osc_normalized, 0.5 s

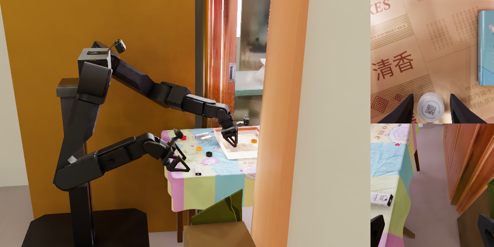R 332 -265 102, 83 1 -56, 1 -100 0, 99. L 618 80 27, 37 -13 -92, -33 -94 0, 39. Camera 150 -1693 791, 12 93 -34, 99 -13 0

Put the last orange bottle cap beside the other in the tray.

[0.000, 0.000, 0.000, 0.000, 0.000, 0.000, -0.99, -0.072, 0.021, 0.380, -0.043, -0.104, -0.002, 0.19]
